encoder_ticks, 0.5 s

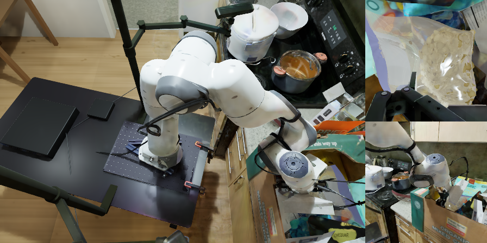R joints 13 1 -19 -140 45 168 -145, 579 -82 668, 51 9 -86, -85 -9 -52, 88. Camera 161 -354 1513, -12 47 -88, 97 24 0
2194,2062,1835,450,2557,3964,395,88

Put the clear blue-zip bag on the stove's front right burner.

2180,2152,1864,513,2695,3967,274,88
